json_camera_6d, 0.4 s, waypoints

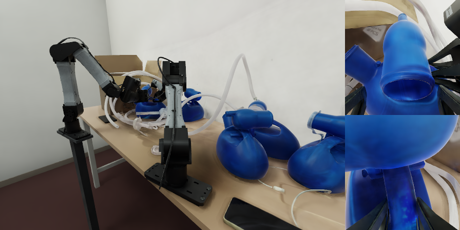R -111 -101 1012, -68 38 63, 41 -51 76, 31. L -187 -112 934, 21 -13 97, 97 -7 -22, 80. Camera 333, 0 -95 -30
{"right": {"position": [-0.111, -0.101, 1.012], "rotation": [-0.609, -0.771, -0.188, 0.410, -0.508, 0.757], "gripper": 0.031}, "left": {"position": [-0.187, -0.112, 0.934], "rotation": [-0.093, -0.989, -0.115, 0.973, -0.065, -0.221], "gripper": 0.080}}

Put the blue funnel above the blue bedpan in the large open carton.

{"right": {"position": [-0.110, -0.094, 1.012], "rotation": [-0.617, -0.770, -0.164, 0.414, -0.495, 0.764], "gripper": 0.000}, "left": {"position": [-0.174, -0.130, 0.954], "rotation": [-0.146, -0.981, -0.128, 0.966, -0.114, -0.233], "gripper": 0.080}}
